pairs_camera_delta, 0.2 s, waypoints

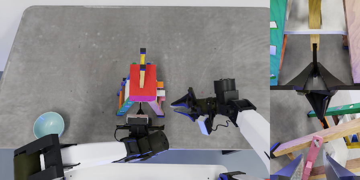R 146 62 742, -84 8 54, -41 -75 -52, 25. L 20 86 776, 2 -59 81, 100 2 -1, 5. Camera 839, 0 -41 -91

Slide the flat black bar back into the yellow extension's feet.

R: position x=+8 y=-17 z=+5 rotation rx=-7.0 ry=+1.6 rz=+3.6 | L: position x=+0 y=-6 z=+2 rotation rx=+0.4 ry=+0.3 rz=+0.3 grip=-5
